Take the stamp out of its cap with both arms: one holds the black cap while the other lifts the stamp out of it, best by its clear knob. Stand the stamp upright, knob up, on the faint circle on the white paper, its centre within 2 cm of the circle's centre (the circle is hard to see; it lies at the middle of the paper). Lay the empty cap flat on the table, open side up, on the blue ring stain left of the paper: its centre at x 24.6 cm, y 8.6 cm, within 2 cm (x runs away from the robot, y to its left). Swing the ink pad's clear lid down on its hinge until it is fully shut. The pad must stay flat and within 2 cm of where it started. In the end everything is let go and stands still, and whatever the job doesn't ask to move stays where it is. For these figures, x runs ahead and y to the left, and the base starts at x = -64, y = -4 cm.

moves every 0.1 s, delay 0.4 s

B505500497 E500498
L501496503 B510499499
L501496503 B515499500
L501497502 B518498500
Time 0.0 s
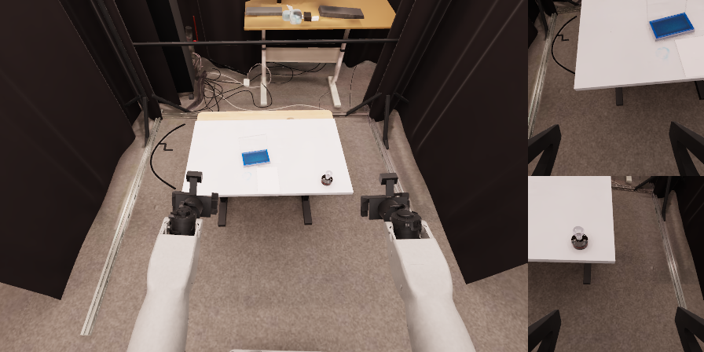C555 R590685357509564577599487499089e579651208 L446686361493565576599512499089e452651210 E500555

L500498501 B519498500
B520498500
B520497500
B520497500
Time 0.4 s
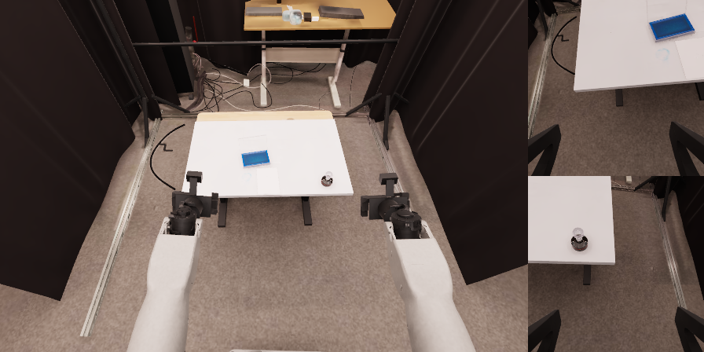C555 R595683360510564576599487498089e582650211 L451685365494565576599512498089e455650214 E500555

B520497499
B519497500
B519497500
B519497500
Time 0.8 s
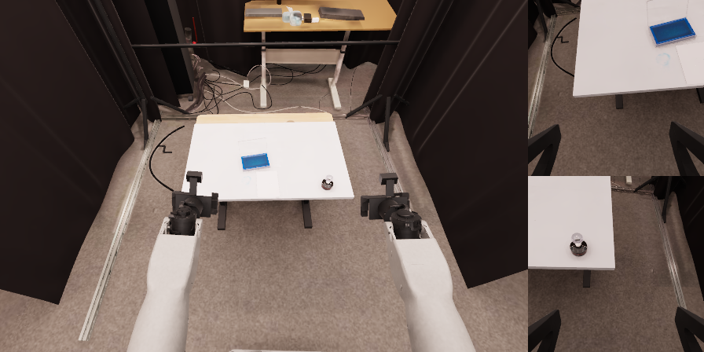C555 R586683355510564576599487498089e573649206 L442684360494565576599512498089e446649209 E500555

B519497500
B520497500
B520497500
B520497500
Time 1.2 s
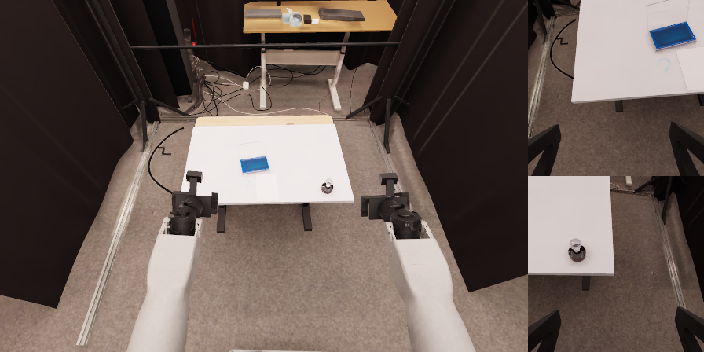C555 R594684352510564576599487498089e580650203 L449685357494565576599512497089e454650207 E500555

B520497500
B519497500
B519497500
B519497500
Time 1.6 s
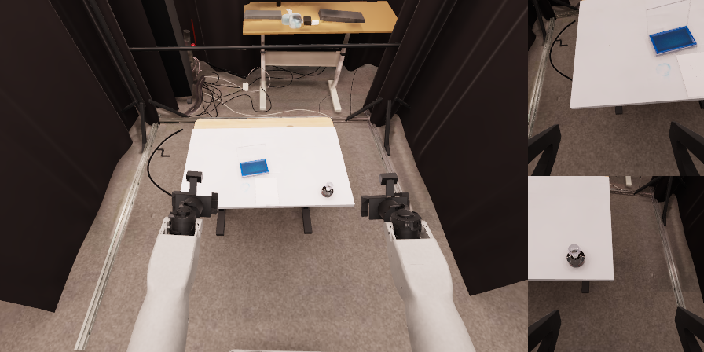C555 R594682361509564577599487498089e581648212 L450683365494565576599512498089e455648215 E500555

B519497500
B520497500
B520497500
B520497500
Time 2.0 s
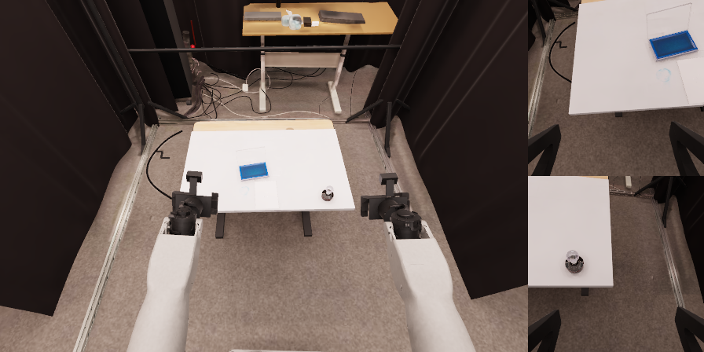C556 R589689360509564577599487499089e577655211 L445690364494565576599512498089e450655213 E500555

B520497500
B519497500
B519497500
B519497500
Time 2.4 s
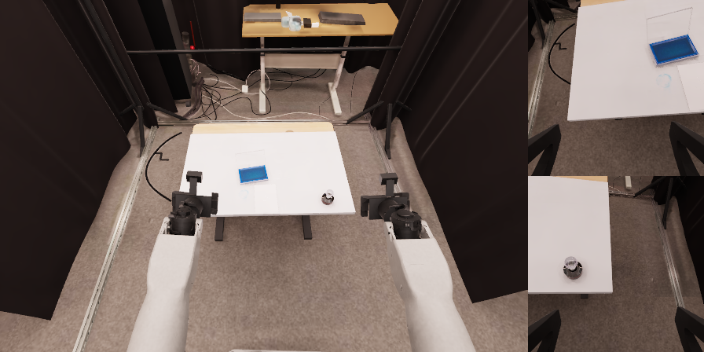C555 R592687357509564577599487499089e580653208 L448688361494565576599512498089e453653211 E500555

B519497500
B520497500
B520497500
B520497500
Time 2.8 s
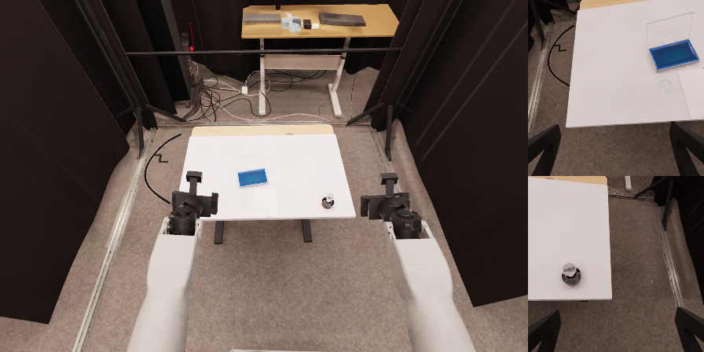C556 R587686354509564577599487499089e576652205 L443687358493565576599512499089e449652207 E500555

B520497500
B519497500
B519497500
B519497500
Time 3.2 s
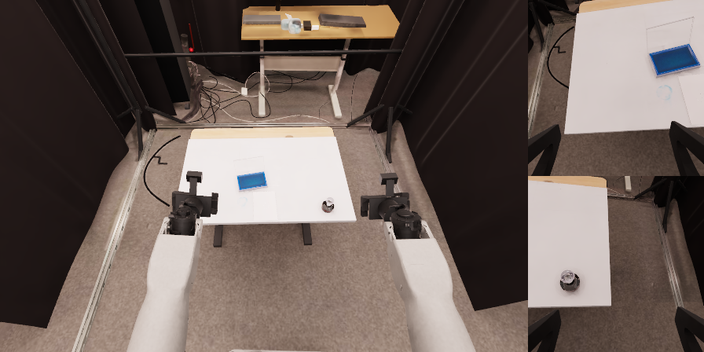C556 R589685355509564577599487499089e577651207 L445686360494565576599512498089e450651209 E500555

B519497500
B520497500
B520497500
B520497500
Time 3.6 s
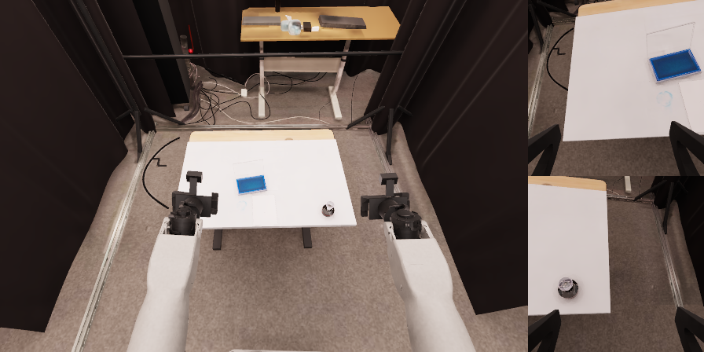C555 R592684357509564577599487499089e580651208 L448686361493565576599512499089e454651211 E500555

B520497500
B519497500
B519497500
B519497500
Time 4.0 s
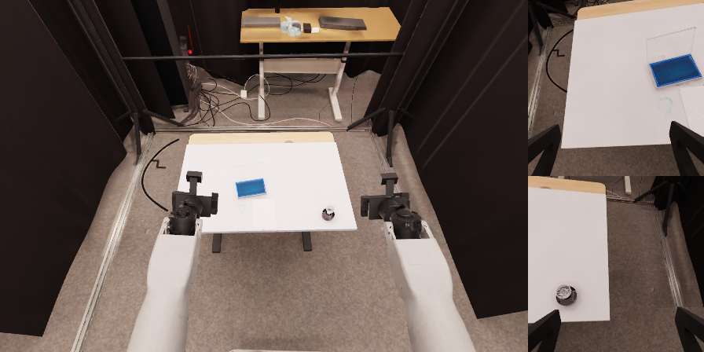C555 R587686358509564577599487499089e576652209 L443687361493565576599512499089e450652210 E500555

B519497500
B520497500
B520497500
B520497500
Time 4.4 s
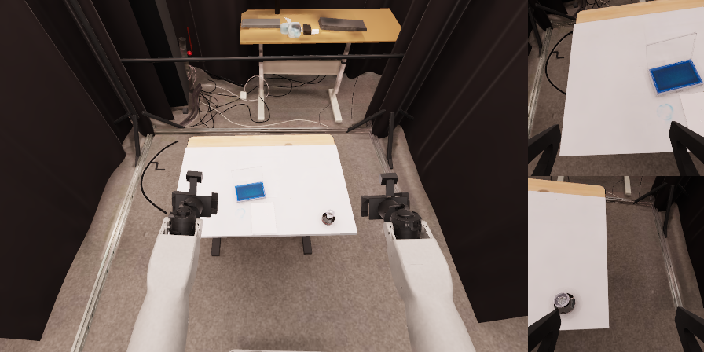C555 R590686356509564577599487498089e578652207 L446687361494565576599512498089e451652210 E500555

B520497500
B519497500
B519497500
B519497500
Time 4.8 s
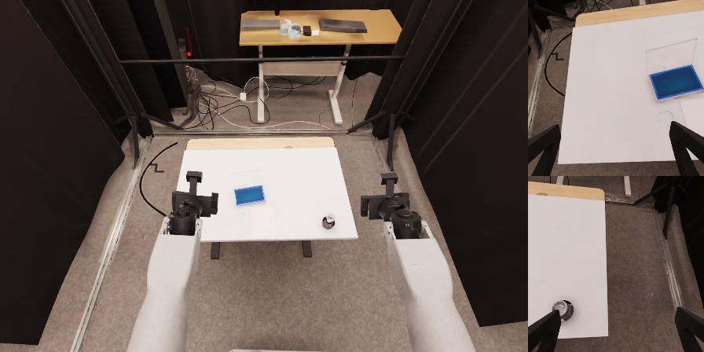C555 R591684358510564576599487498089e577651209 L447686363494565576599512497089e451651213 E500555

B519497500
B520497500
B520497500
B520497500
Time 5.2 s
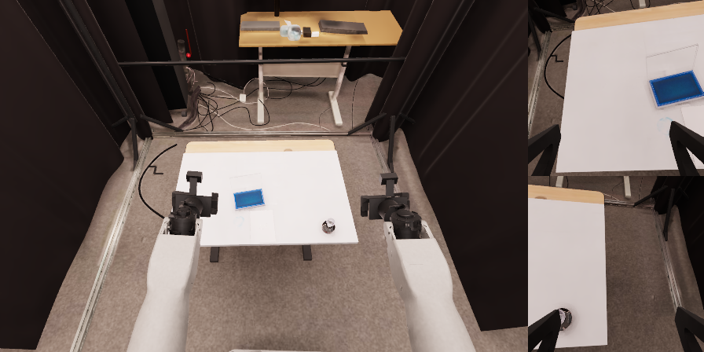C555 R592687357509564577599487499089e580653208 L447688361493565576599512499089e454653210 E500555

B520497500
B519497500
B519497500
B519497500
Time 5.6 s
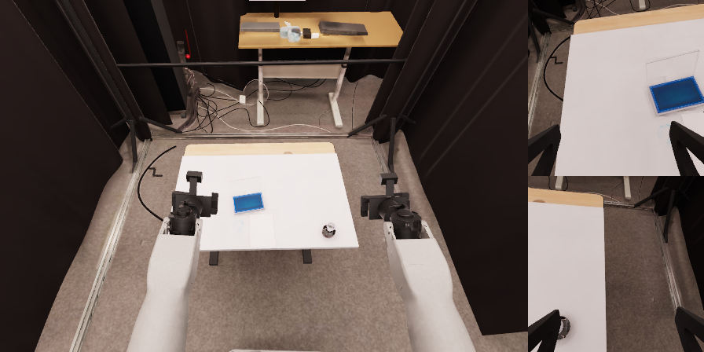C555 R587683358509564577599487499089e574650209 L443685362494565576599512498089e448650212 E500555

B520497500
B520497500
B520497500
B520497500
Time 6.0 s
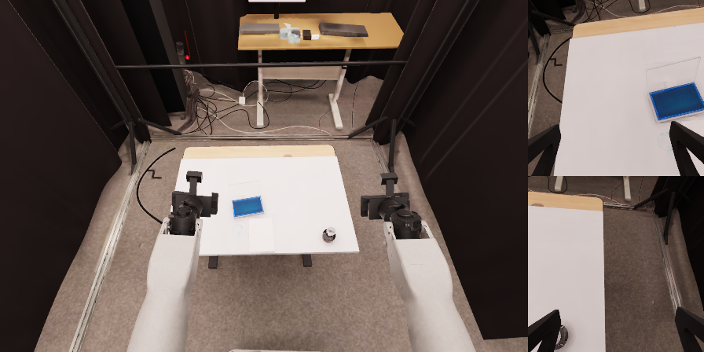C556 R591691356509564577599487499089e579657207 L447692360494565576599512498089e452657210 E500555

B519497500
B519497500
B519497500
B519497500
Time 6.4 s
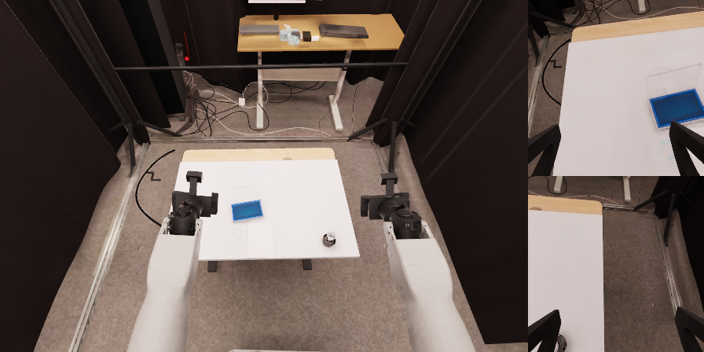C555 R594683353509564576599487498089e581649204 L449684358494565576599512498089e454649207 E500555

B520497500
B520497500
B520497500
B520496500
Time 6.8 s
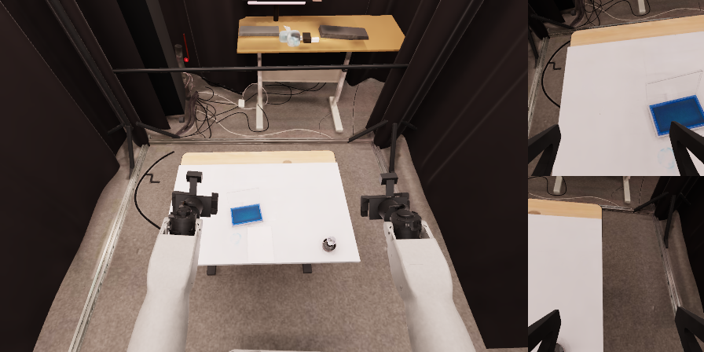C555 R590687356509564577599487498089e577654208 L446689361494565576599512498089e451654211 E500555

B519496500
B519497500
B519497500
B519497500
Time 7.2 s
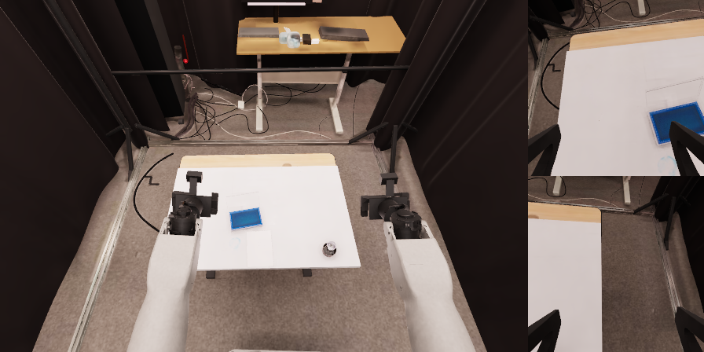C555 R591684358509564577599487498089e578650209 L447685363494565576599512498089e452650212 E500555

B520497500
B520497500
B520497500
B520497500
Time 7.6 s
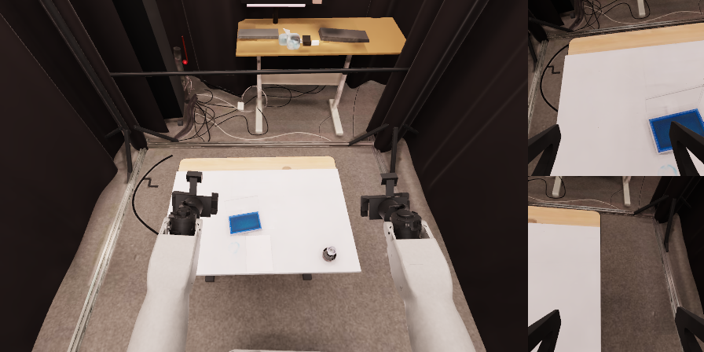C555 R590685357510564576599487498089e576652209 L446687363494565576599512497089e450652212 E500555

B519497500
B519497500
B519497500
B519497500
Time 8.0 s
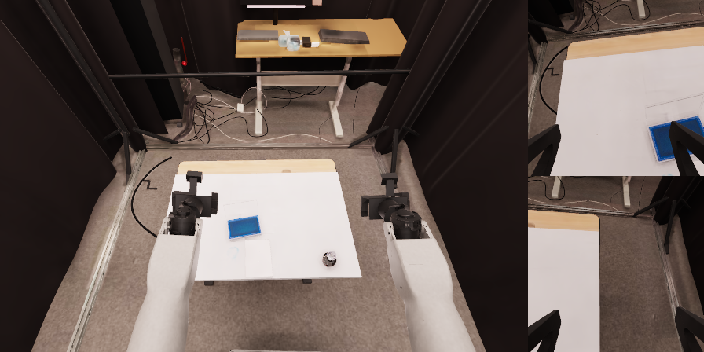C556 R591688351509564577599487498089e578654203 L446689356494565576599512498089e452654205 E500555

B520497500
B520497500
B520497500
B520497500
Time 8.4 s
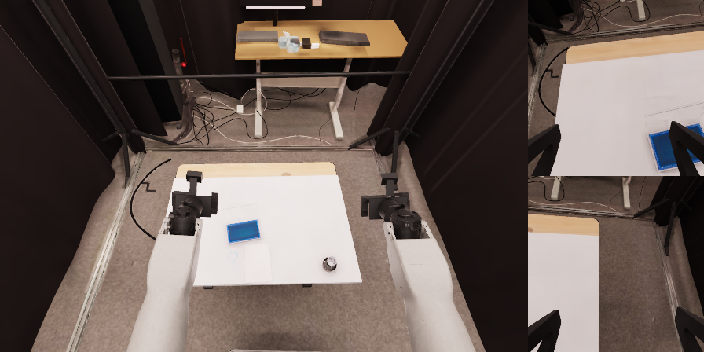C555 R590688358508564577599487500089e579654209 L446689361493565576599512499089e453654210 E500555

B519497500
B519497500
B519497500
B519497500
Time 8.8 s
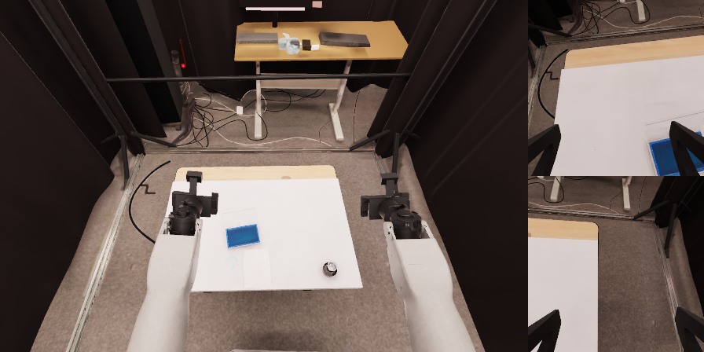C555 R592685358509564577599487499089e580651209 L448686362494565576599512498089e453651211 E500555

B520497500
B520497500
B520497500
B520497500
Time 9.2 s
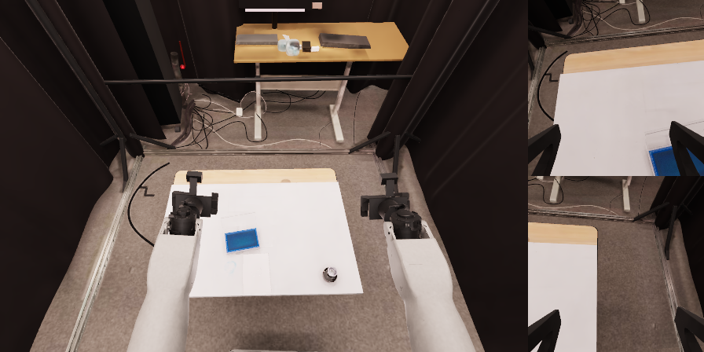C555 R586686353510564576599487498089e573653205 L442688359494565576599512498089e446653208 E500555

B519497500
B519497500
B519497500
B519497500
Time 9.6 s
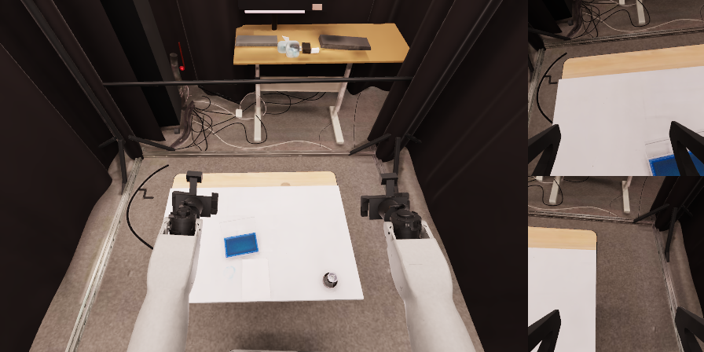C555 R589683358509564577599487499089e577650210 L445685362494565576599512498089e451650212 E500555

B520497500
B520497500
B515497500
B510498500
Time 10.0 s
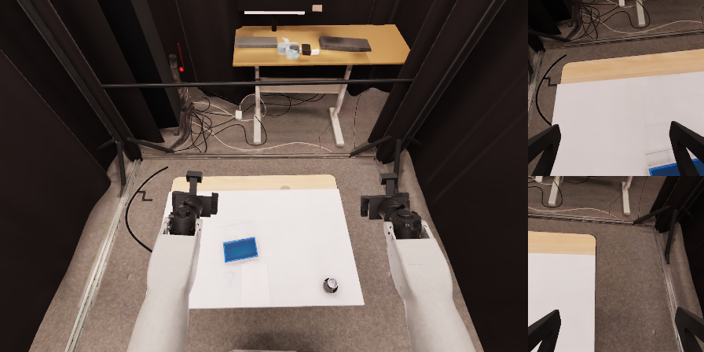C555 R593683360509564577599487499089e581650211 L449685364494565576599512498089e454650214 E500555

B505498500
hold
hold
hold
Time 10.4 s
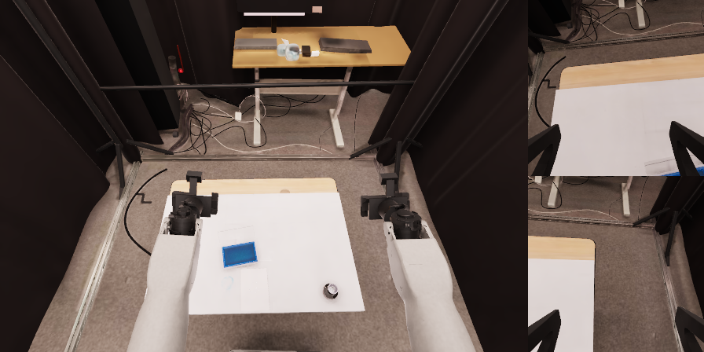C555 R591687356510564576599487498089e578653207 L447688361494565576599512498089e452653210 E500555

R499504492500496500500 L510505492500504499500
R499509484500492501500 L520510485500508499500
R503513476499490500500 L526514478500511499500
R504516473498490500500 L526520473499511499500
R503515474498490500500 L524519474500511499500
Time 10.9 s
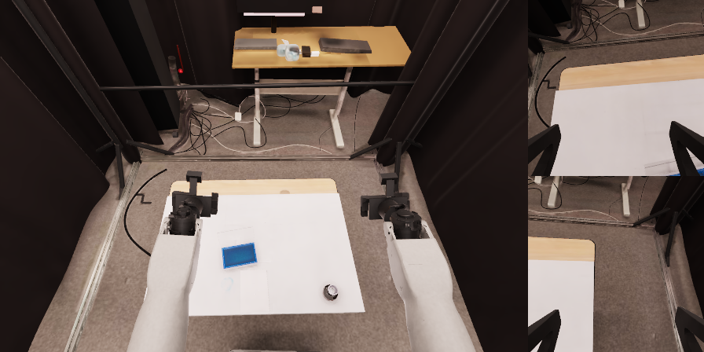C555 R591684355509564577599488499089e580650205 L448685360494565576599512497089e452650209 E500555

R500513475499490500500 L524517475500511499500
R499513475500489500500 L525514476500511499500
R500514474499489500500 L524515477500511499500
R501515474498490500500 L525515477500511499500
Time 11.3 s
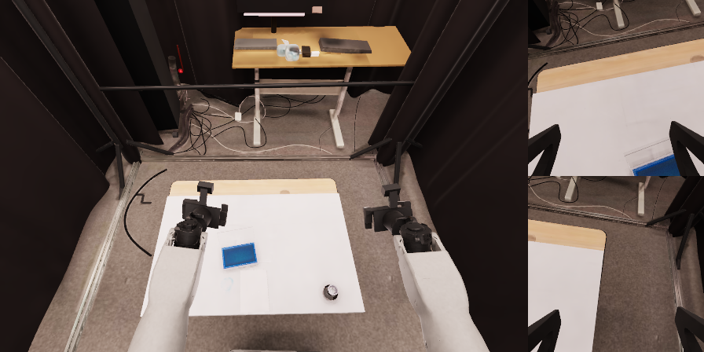C555 R592688347498565576599489512089e588649198 L458690352507564576598510483089e448650202 E500555

R502513475499490500500 L524516476500511499500
R500513475499489501500 L524516476500511499500
R500514474499489500500 L524516476500511499500
R501514475499489500500 L524516476500511500500
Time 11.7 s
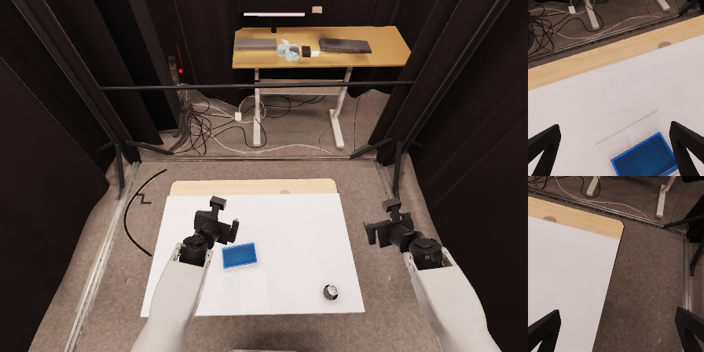C555 R591693338486565575596490526089e597646191 L469696343520564574595507468089e443648195 E500555

R500514475499490500500 L524517476500510499500
R501515474499490500500 L524518475499510499500
R500515473499490501500 L525518475499511499500
R500515473498490501500 L525516476500512499500
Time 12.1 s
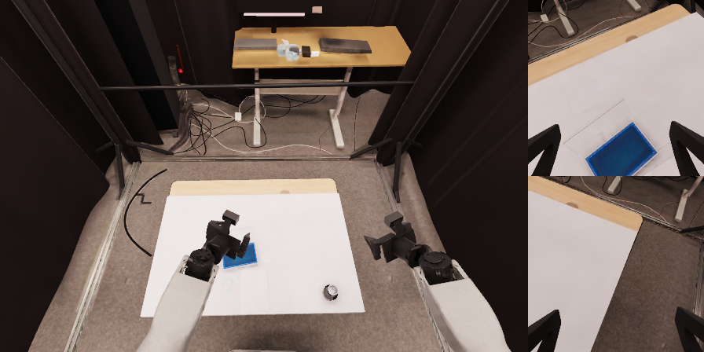C555 R590697330474565572591491541089e606642185 L480700335533562571589506454089e439647191 E500555

R501516472498490500500 L523516477500511499500
R500517471499490500500 L523517477500511500500
R500518470499490500500 L525517476500511499500
R498519470498490500500 L525516476500510499500
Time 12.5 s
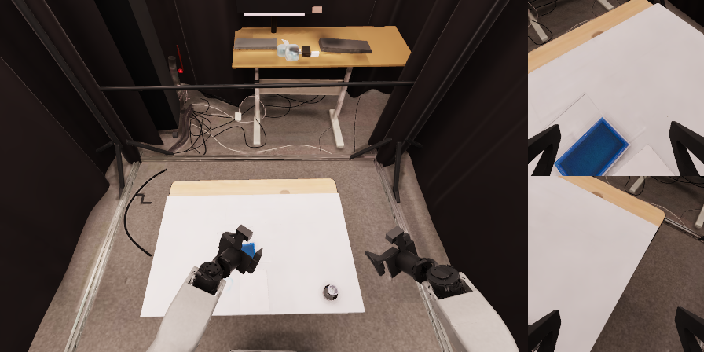C555 R589702320464565567584493553089e613638180 L491706325545561565581504441089e436646188 E500555

R497518472499489501500 L524516477500509499500
R498516475499489501500 L524516477500510499500
R499516478499490500500 L525517477499510499500
R497515481499490500500 L525517480500509500500
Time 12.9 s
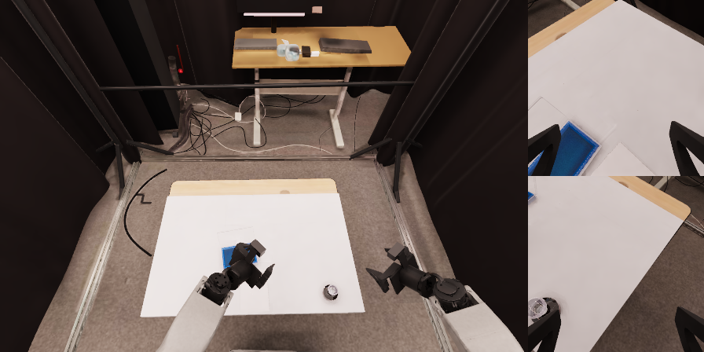C555 R588708310454565560576494565089e618634176 L501712316555560558571503430089e434645187 E500555

R495514483499489500500 L525517481500509499500
R495513486499489500500 L526516484500510499500
R496511491500490500500 L526517486501510499500
R496510494500490500500 L528516488501510498500
